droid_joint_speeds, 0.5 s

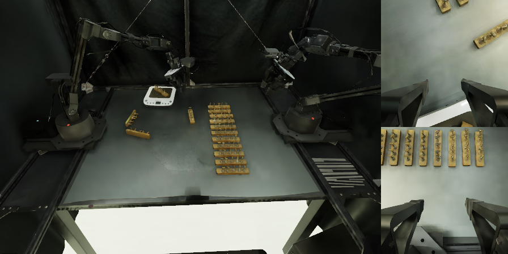R joints -73 -52 60 33 73 -79, 95 -322 161, 1 57 -82, 100 -1 1, 54. L joints 39 28 -8 -24 63 80, 274 33 77, -18 -36 -91, -89 46 0, 44. Camera -696 24 588, 79 -3 -62, -4 -100 -1

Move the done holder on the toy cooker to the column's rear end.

[0.00, 0.00, 0.00, 0.00, 0.00, 0.00, 0.00, 0.31, -0.08, 0.08, -0.03, 0.26, 0.61, 0.19]
